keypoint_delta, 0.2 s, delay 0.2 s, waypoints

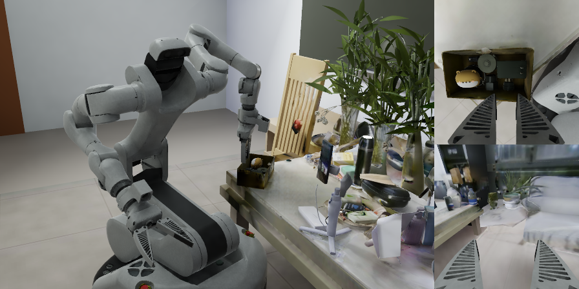R -121 672 997, 62 38 -69, -75 0 -66, 119. L 126 728 1821, -3 99 12, -33 10 -94, 41. Base. Camera 846, 0 34 94, 100 0 0

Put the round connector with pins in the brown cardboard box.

R500500500 L501456500501501496503499504 B500500500
